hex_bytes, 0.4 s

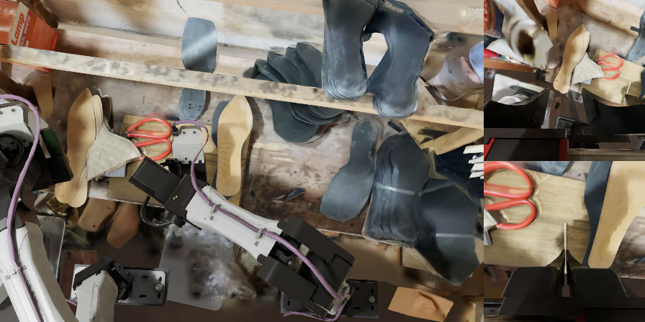R -105 946 189, 2 82 57, 100 -4 3, 2. L -379 805 193, -15 75 64, 98 1 22, 71. Camera 983, 0 97 24, 100 0 0

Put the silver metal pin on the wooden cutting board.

7F57FF7FB7FB7F67FFFFF8008008008008008002BC
